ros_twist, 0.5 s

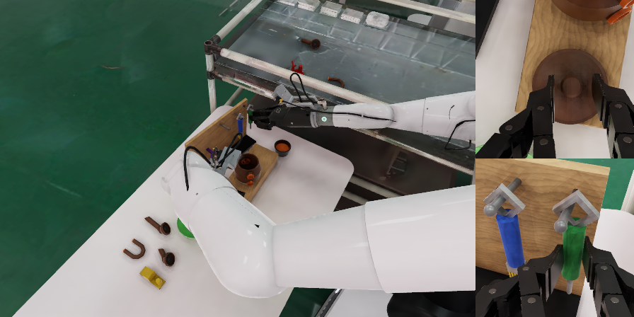R 619 -141 139, 88 24 -40, 27 -96 1, 16. L 484 121 100, 18 -46 -87, -93 -36 0, 29. Camera 135 486 928, 40 -46 -79, -75 -66 0

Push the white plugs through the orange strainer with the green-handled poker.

right_twist: {linear: {x: -0.056, y: 0.002, z: 0.010}, angular: {x: 0.00, y: 0.00, z: 0.00}}
right_gripper: {position: 0.010}
left_twist: {linear: {x: -0.008, y: 0.010, z: 0.042}, angular: {x: -0.15, y: -0.04, z: 0.13}}
left_gripper: {position: 0.071}
